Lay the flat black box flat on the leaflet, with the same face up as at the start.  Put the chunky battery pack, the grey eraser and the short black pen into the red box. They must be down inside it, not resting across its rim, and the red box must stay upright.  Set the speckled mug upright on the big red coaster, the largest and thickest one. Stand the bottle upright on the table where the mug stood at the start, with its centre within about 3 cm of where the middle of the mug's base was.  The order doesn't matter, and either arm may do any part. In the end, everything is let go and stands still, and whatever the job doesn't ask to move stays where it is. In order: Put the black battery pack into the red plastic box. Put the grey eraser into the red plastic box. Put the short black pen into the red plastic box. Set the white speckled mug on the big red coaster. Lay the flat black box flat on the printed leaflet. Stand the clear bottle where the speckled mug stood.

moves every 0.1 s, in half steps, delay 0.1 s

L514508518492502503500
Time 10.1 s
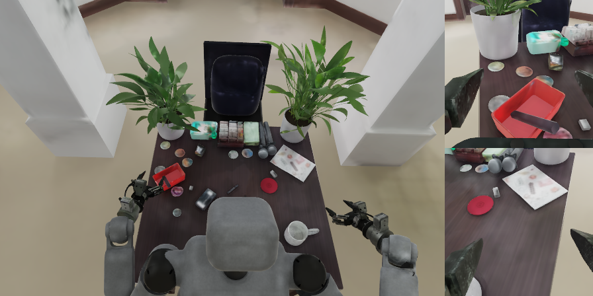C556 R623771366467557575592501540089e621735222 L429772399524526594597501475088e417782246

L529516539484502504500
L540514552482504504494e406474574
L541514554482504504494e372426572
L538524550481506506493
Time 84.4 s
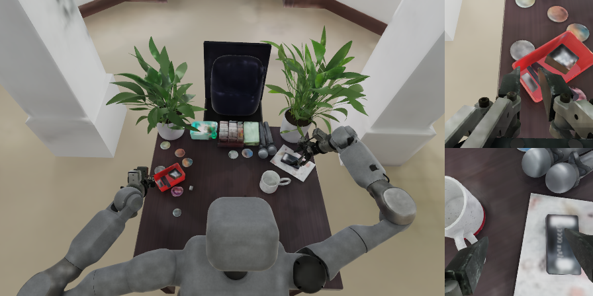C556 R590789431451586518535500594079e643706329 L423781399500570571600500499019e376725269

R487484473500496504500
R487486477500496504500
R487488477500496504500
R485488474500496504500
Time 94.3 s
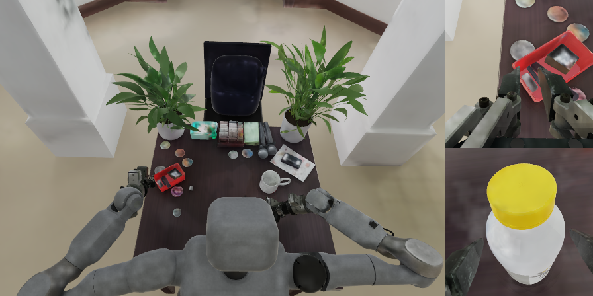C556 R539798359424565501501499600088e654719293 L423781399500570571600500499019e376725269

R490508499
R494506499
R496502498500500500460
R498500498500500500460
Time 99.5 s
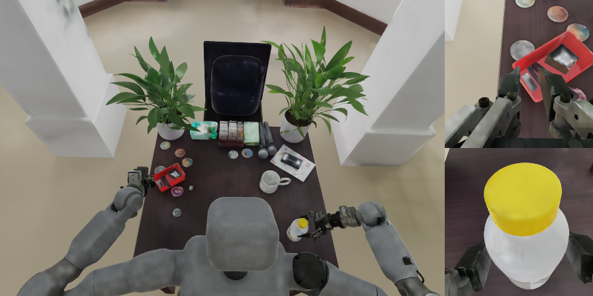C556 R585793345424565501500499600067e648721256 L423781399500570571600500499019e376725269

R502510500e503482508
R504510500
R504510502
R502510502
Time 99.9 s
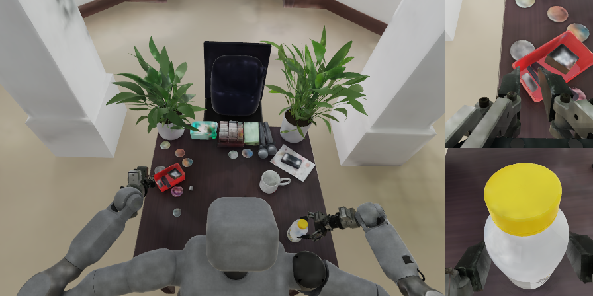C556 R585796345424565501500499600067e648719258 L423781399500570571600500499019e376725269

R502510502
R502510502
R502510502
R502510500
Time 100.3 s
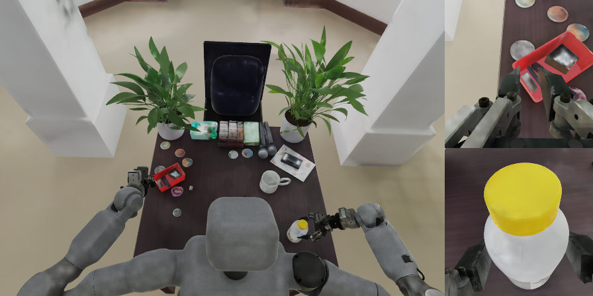C556 R586797345424565501500499600067e649719258 L423781399500570571600500499019e376725269

R502508500
R502504500
hold
hold
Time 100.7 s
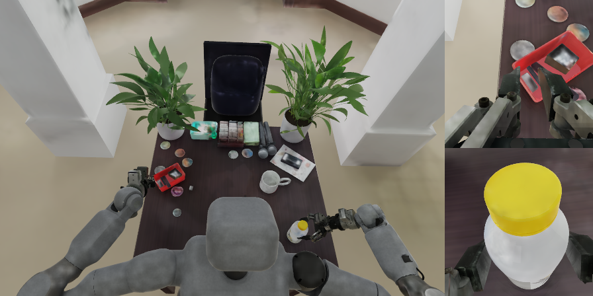C556 R586798345424565501500500600067e649718258 L423781399500570571600500499019e376725269

hold
R500500502500502500522
R500500502500502500522
R510480501498500500520
R520462500498500500508
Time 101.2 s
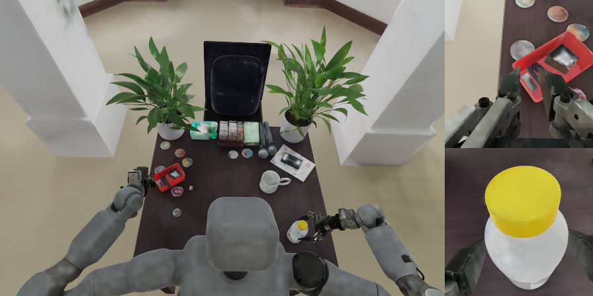C556 R586797344424564500500501600086e648719258 L423781399500570571600500499019e376725269

R537438506
R545422507
R550414510
R551414508
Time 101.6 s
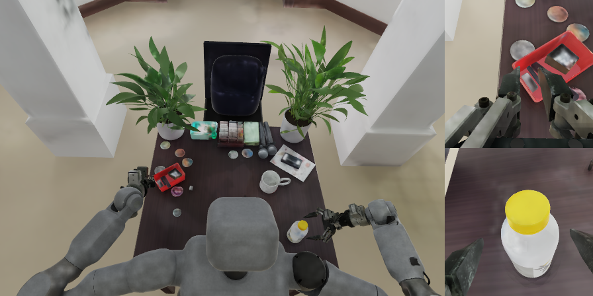C556 R594783344423564499500501600088e647716255 L423781399500570571600500499019e376725269

R547424504
R542442499503508494500
R526470497503506494500
R510488499
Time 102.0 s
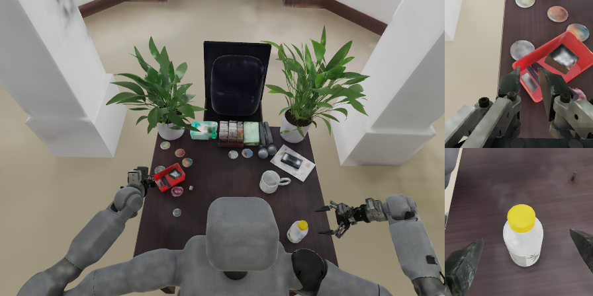C556 R601771345424565505504497600088e646706254 L423781399500570571600500499019e376725269

hold
hold
hold
hold
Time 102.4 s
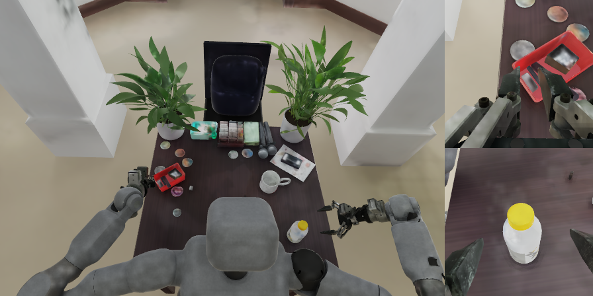C556 R601771345425566505504497600088e645705253 L423781399500570571600500499019e376725269

hold
hold
hold
hold
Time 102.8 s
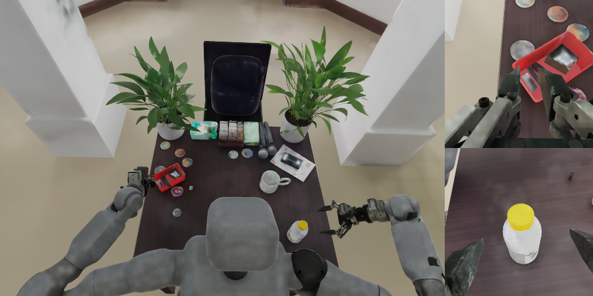C556 R601771345425566504504497600088e645705253 L423781399500570571600500499019e376725269

hold
hold
hold
hold
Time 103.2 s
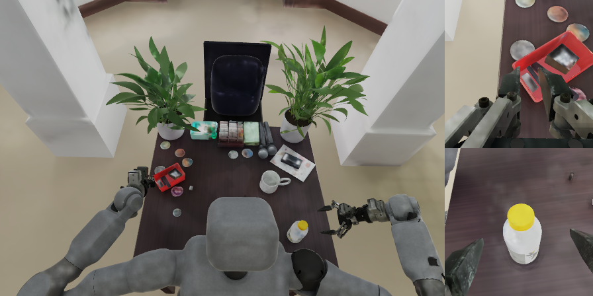C556 R601771345425566504504497600088e645705253 L423781399500570571600500499019e376725269

hold
hold
hold
hold
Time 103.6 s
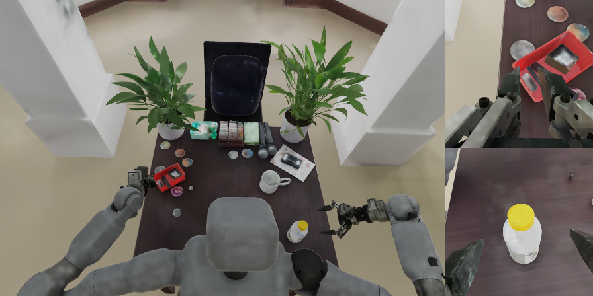C556 R601771345425566504504497600088e645705253 L423781399500570571600500499019e376725269

done
